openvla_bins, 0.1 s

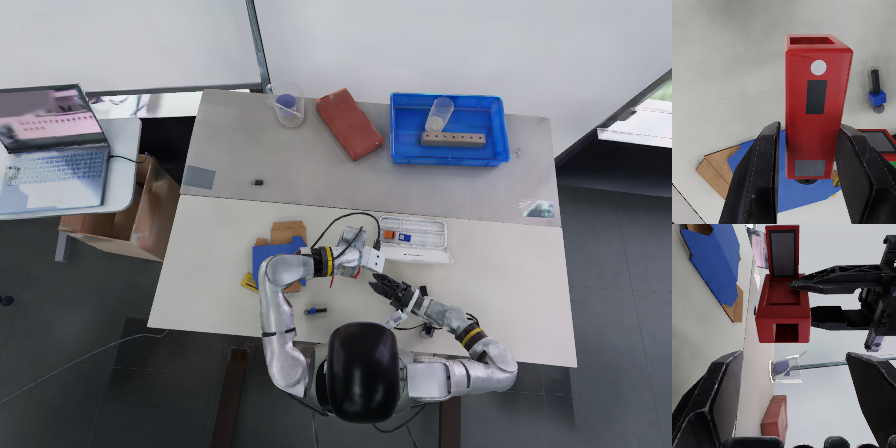R 100 144 970, -86 -48 18, 6 -45 -89, 57. L 19 109 968, -10 41 91, -23 88 -42, 26. Camera 1084, 1 -32 -95

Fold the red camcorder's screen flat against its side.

126 128 129 131 127 128 181 128 128 128 128 128 128 0
